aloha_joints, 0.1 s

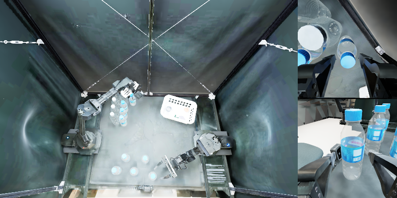R joints 28 23 54 0 -76 -1, -227 -70 100, -49 87 -2, 87 49 1, 62. L joints 46 23 -20 0 85 84, 346 140 168, 4 -3 -100, 77 -64 4, 47. Camera -230 13 1252, 45 -1 -90, 1 -100 2
[0.801, 0.402, -0.348, -0.003, 1.477, 1.474, 0.75, 0.489, 0.400, 0.936, -0.003, -1.335, -0.013, 0.99]

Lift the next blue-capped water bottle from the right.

[0.801, 0.401, -0.365, -0.003, 1.498, 1.482, 0.76, 0.484, 0.433, 0.818, -0.004, -1.250, -0.010, 1.00]
